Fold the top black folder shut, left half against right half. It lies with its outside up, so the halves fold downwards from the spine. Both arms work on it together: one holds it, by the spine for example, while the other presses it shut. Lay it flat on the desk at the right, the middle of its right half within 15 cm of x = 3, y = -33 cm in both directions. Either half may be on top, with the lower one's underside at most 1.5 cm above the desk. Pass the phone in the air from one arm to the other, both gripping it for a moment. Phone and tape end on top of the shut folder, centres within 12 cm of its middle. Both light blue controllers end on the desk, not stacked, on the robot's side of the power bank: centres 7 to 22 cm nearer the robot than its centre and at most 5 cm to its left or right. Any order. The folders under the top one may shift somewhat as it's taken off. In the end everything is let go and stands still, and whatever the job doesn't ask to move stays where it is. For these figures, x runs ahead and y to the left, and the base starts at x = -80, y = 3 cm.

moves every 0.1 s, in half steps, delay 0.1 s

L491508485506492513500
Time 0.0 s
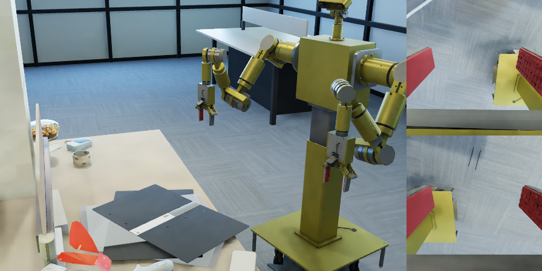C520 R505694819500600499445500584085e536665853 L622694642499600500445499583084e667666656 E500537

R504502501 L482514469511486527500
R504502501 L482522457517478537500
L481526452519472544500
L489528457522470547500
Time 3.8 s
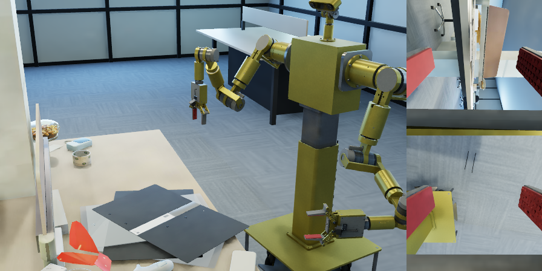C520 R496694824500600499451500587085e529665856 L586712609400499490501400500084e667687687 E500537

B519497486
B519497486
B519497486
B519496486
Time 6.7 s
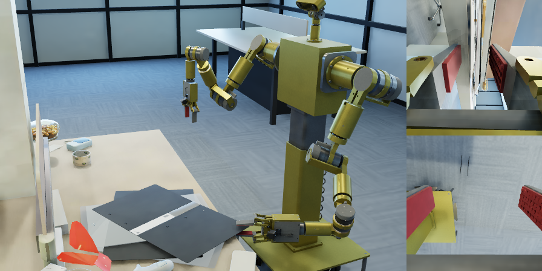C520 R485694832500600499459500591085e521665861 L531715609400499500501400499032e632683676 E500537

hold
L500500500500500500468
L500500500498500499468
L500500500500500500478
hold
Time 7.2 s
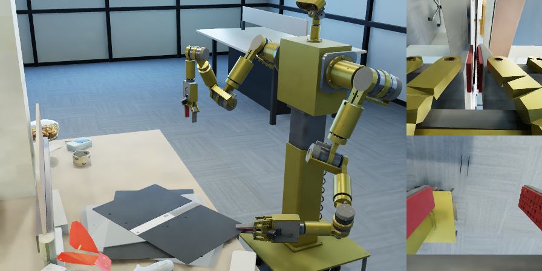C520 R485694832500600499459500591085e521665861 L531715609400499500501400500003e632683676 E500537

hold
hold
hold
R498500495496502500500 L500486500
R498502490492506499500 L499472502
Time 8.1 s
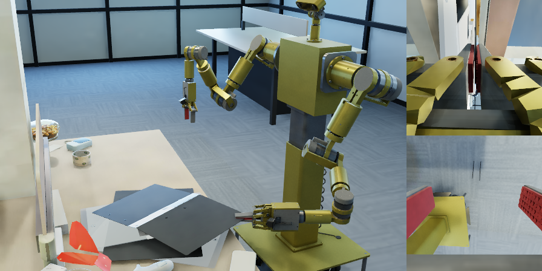C520 R484694827501599485467514593085e523667862 L530702611400500499500400498002e628681683 E500537

R489504475473518497481 L467394531
R490504474471518496481 L460392537e473484545
R491502472471516496460 L454394545e475482546
R492502473473516497471 L450398552
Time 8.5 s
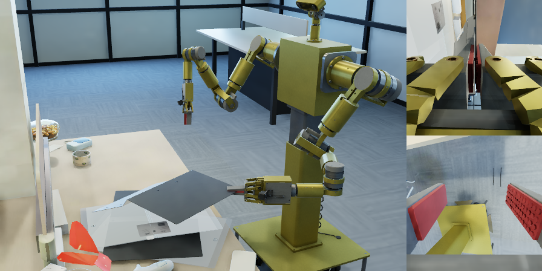C520 R482695822500594465479534592059e527671863 L522680618400500499500400499002e622678692 E500537

R492504473473518497460 L447406560498502499499
R492504474471518496473 L449414571
R492504474471516496477 L452428588498506499499e556532501
R492504474471516496495 L453434595497508501499e543524497
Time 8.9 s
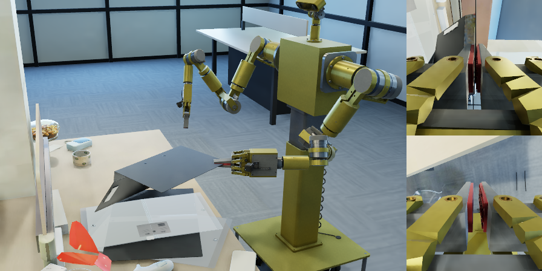C520 R480695816496584446491554584003e535675862 L511660631400500500500400499002e627680697 E500537

R494504473471516496500 L459446602497510501499
R494504473474516495500 L463452608498510499499
R496502474474518495500 L470462613500512500499e541468516
R499500473471518496500 L474468618498512499499
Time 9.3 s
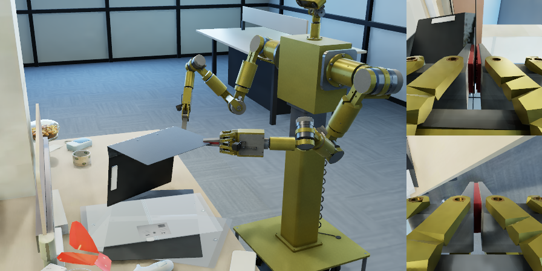C520 R477696810490571430502570571000e545678859 L502650652400500508500400500002e634681699 E500537

R499500473472516494500 L480480620499514497499
R499500473472516494500e559498504 L485488622500516500499e534490502
R499500473471518496500e559512511 L488496621500518500499e527504499
R499504478474516495500 L490502622498518499499
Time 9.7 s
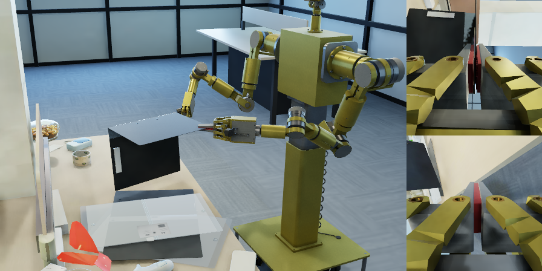C520 R476695803482555418512584553000e559676858 L498646677402500518500400500002e641677702 E500537

R498502475474516495500 L488498621500518500499
R494500473471518496500e556512503 L487498623500518500499e505506498
R497502472471516496500e560512513 L488500621500518500499e503506493
R500508476474516495500 L489500622499520502499
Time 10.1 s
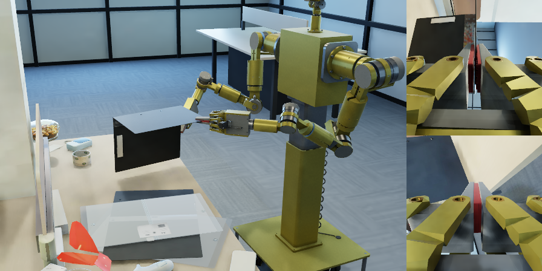C520 R474695798472537411520593532000e570678856 L495647703405501531499400500002e643677704 E500537

R495504476474516495500 L490498622500520500499
R495502476473516497500e546504505 L488498621500518500499
R495500481481512498500e539508526 L490498601500514500499e487502485
R505508489490506498500 L493498580500512500499e486504476
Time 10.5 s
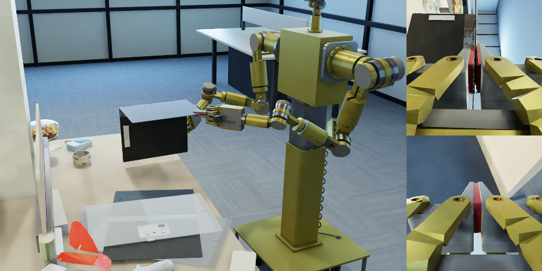C520 R473695793462520410524596512000e579679856 L493647728410501543499400499002e642677704 E500537

R500502496 L497498542497508501499
Re500502511 L500498511
Re499504513
hold
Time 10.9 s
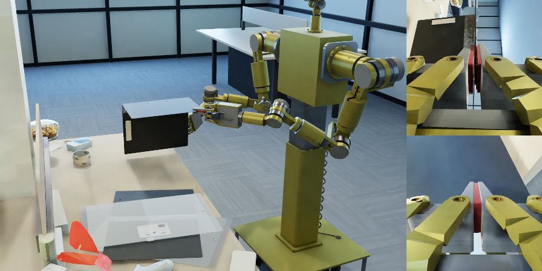C520 R473696792460518410525597508000e582679858 L493648736412501547499400500002e640677701 E500537

hold
hold
R507498484
R512496468499498497500
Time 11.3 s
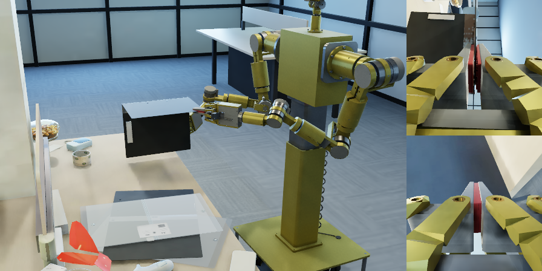C520 R473696792461518410525597508000e583679858 L493648736412501547499400500002e640677701 E500537

R520496450e521500507 L500500500
R522498440e530502511 L500502500e504508456
R529508434 L500506500e505510443
R527508433 L502514501497500501499
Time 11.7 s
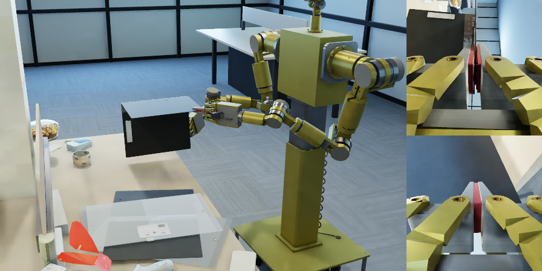C520 R477696781462518409526596508000e587679858 L492648735412501547499400500002e640678697 E500537

R525508433e526498496 L501520498
R525512434e522500510 L500526500e512506453
R529522439 L500538500e513506440
R525520439 L502550501
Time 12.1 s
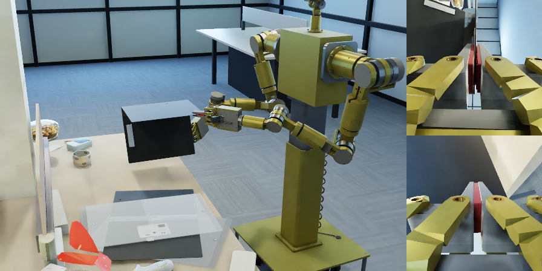C520 R482698767461517409526596508000e591679855 L492652735411501546499400500002e642679691 E500537

R522522440e511500505 L502560501
R522522444e505504519 L502564501
R524528451 L502574501
R520528454 L500580500
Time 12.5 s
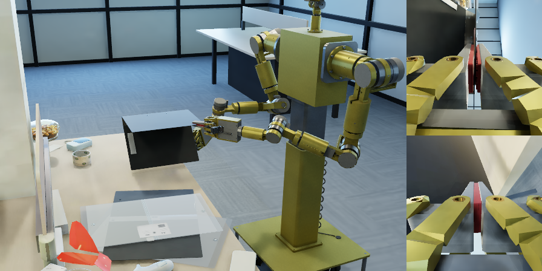C520 R486704756461518410526596508000e593679855 L492664735411500546500400500002e644680683 E500537

R516528459e494504519 L503586499
R514528464e485508533 L503588499
R516532474 L503590499
R510528478 L503588499
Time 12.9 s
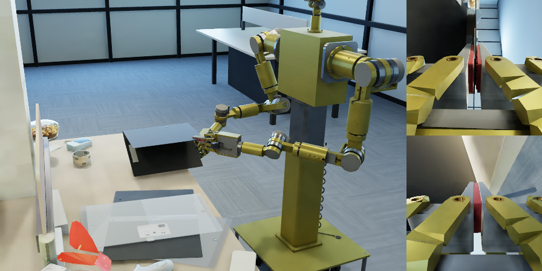C520 R489710747461518409526596508000e592680857 L492681735411500546500400499002e644679673 E500537

R506528485e477506532 L503578499
R505530489e470508544 L501570498
R504536495 L503558497
R502536496 L504550495e484494497
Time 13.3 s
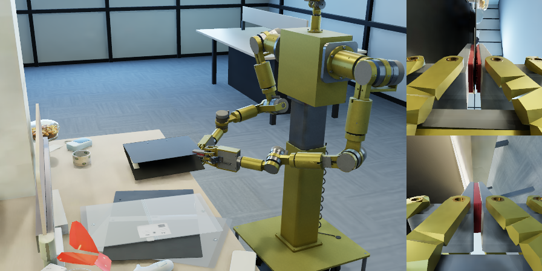C520 R491717745462518409526596508000e587681863 L492697735411500546499400499002e638677666 E500537

R503540499e437522577 L503544497e498520505
R504542500e464538547 L503542499
R504538502 L503536497
R502530501 L504530495
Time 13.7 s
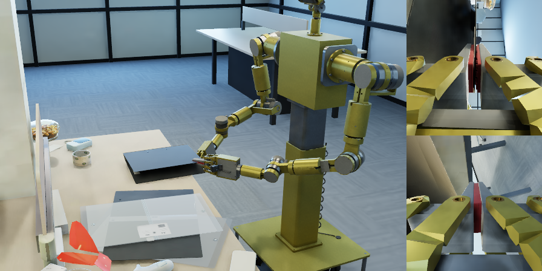C520 R491725744462519410526596509000e579685873 L492707735411501546499400501002e637680666 E500537

R500516500 L504516495
R500510500 L504508495
L503502497
L503502497
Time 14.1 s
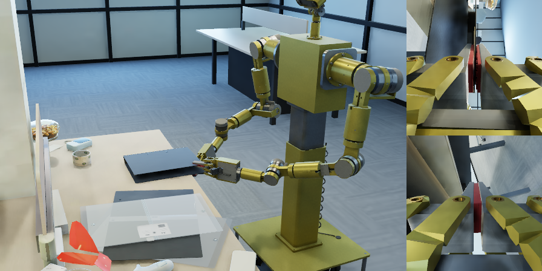C520 R491728744462518409526596508000e578689873 L492709735411501546499400501002e637683666 E500537

L503502497
hold
hold
hold
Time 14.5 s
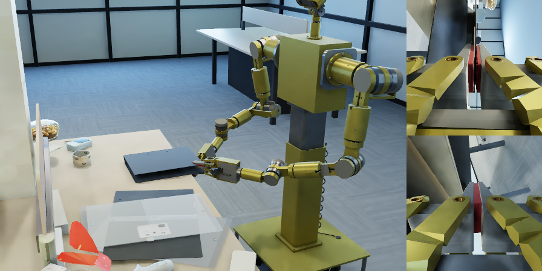C520 R491728744462518409526596508000e578689874 L492709735411501546499400500002e637683666 E500537

hold
R502500505 L501502498500498500516
R506500511 L500500500500498500516
R509500524 L515504491500500500514
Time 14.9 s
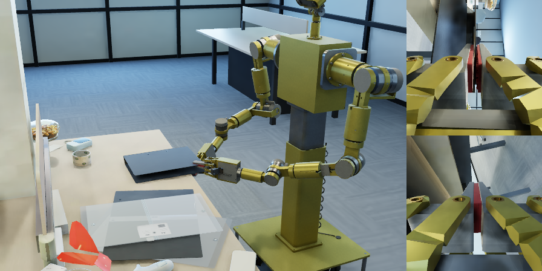C520 R491727745462518409526596508000e579688874 L492709734411500546500400500008e638683666 E500537

R513502534 L531506483500500500505
R514500537 L552510472
R512496538 L565508467
R506488540 L570498461496500494500
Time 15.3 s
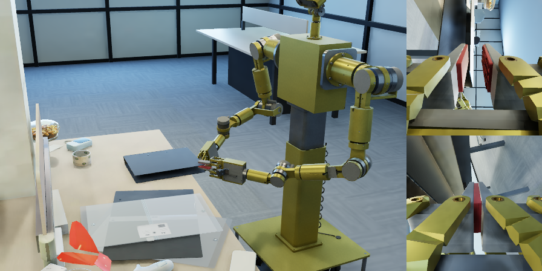C520 R494726751462518409526596508000e582688880 L500709731411500546500400499016e646684663 E500537

R504482541 L570486456492500488500
R497472540 L543472451489498480500
R494464539 L520468450488498473500
R486458536 L478462446486498468500
